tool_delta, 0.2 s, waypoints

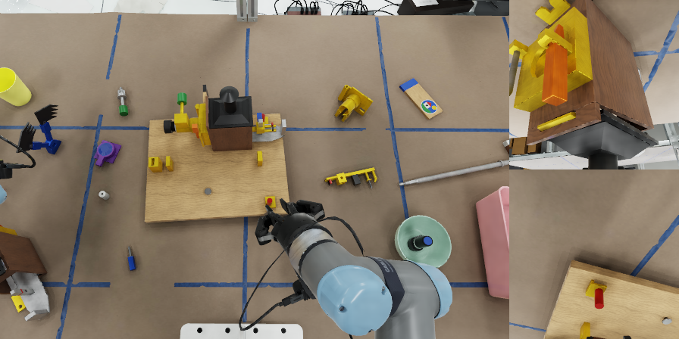R 51 660 159, -25 79 56, -92 -1 -40, 30. L -531 625 52, 0 52 -85, 100 -8 -4, 27. Camera 796, 1 94 35, 100 -1 0

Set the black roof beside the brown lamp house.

R500500500500500500500 L488511506499500500473
